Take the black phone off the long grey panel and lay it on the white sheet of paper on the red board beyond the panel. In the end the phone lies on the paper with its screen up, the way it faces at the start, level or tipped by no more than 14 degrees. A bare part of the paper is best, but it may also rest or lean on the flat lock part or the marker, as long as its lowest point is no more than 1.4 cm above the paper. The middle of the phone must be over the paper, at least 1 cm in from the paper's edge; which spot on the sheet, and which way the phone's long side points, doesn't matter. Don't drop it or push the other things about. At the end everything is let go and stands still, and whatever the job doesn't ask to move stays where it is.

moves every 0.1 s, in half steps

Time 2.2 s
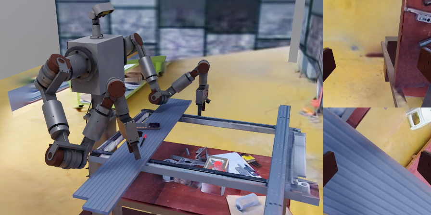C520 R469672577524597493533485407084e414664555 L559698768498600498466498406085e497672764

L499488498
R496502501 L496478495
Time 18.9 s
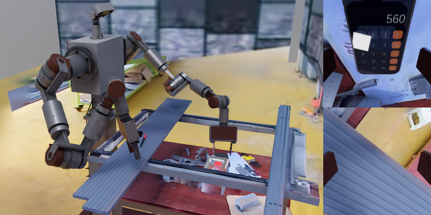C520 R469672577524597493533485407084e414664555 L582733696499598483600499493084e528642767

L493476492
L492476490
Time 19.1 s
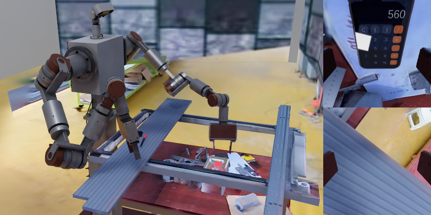C520 R469672577524597493533485407084e414664555 L581731695499598483600499493084e528643768

L492474490
L492474490
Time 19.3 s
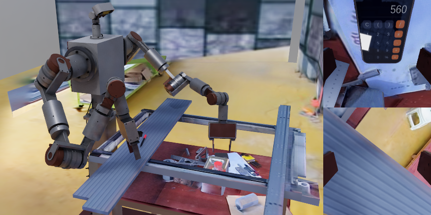C520 R469672577524597493533485407084e414664555 L580728694499598483600500493084e528643768

L496484495
L499496498
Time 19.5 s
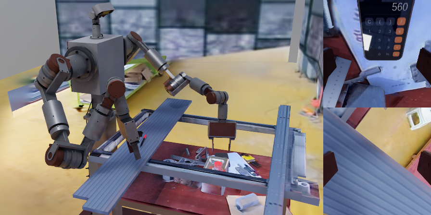C520 R469672577524597493533485407084e414664555 L580727694499598483600500493084e528643768

hold
hold
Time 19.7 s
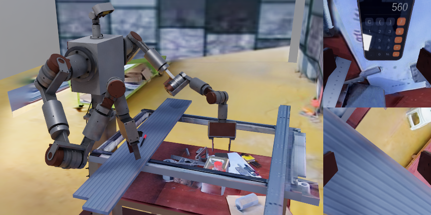C520 R469672577524597493533485407084e414664555 L580727694499598483600500493084e528643768

hold
hold
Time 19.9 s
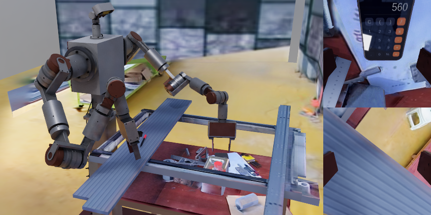C520 R469672577524597493533485407084e414664555 L580727694499598483600500493084e528643768

hold
hold
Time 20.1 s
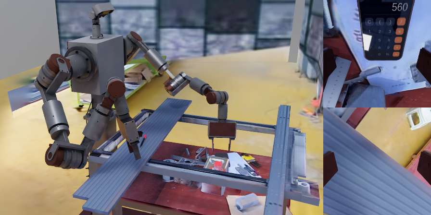C520 R469672577524597493533485407084e414664555 L580727694499598483600500493084e528643768

hold
hold
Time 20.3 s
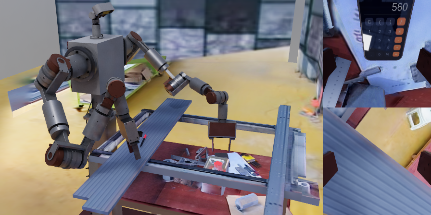C520 R469672577524597493533485407084e414664555 L580727694499598483600500493084e528643768

hold
hold
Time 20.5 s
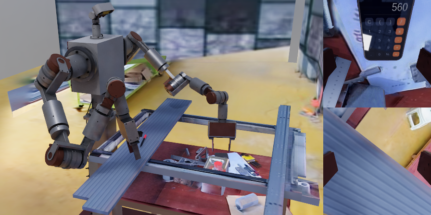C520 R469672577524597493533485407084e414664555 L580727694499598483600500493084e528643768

hold
hold
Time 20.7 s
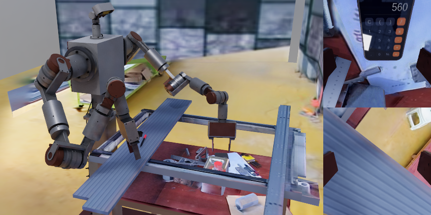C520 R469672577524597493533485407084e414664555 L580727694499598483600500493084e528643768

done
